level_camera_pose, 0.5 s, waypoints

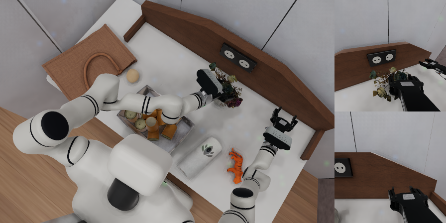R 487 1012 275, 57 25 78, 81 -5 -58, 62. L 230 949 365, 68 57 46, 56 -1 -83, 62. Camera 1118, -1 96 27, 100 1 0
R622753319557525578581495442062 L558737341568557546556499417062

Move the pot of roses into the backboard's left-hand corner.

L558737342568557547557500418005
